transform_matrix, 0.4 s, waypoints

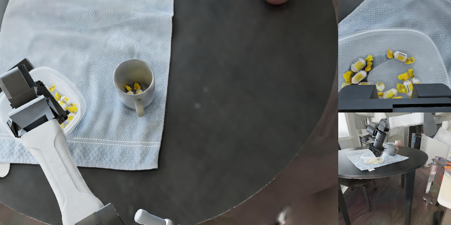R 578 141 21, 50 3 -86, 35 -92 17, 12. Camera 162 -10 1003, 35 -9 -93, -26 -97 0
matrix: 0.792 0.348 0.502 0.578 0.386 -0.922 0.030 0.141 0.473 0.170 -0.864 0.021; gripper: 0.012

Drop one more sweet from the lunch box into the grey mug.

matrix: 0.722 0.257 0.642 0.577 0.297 -0.954 0.048 0.120 0.625 0.157 -0.765 0.142; gripper: 0.000
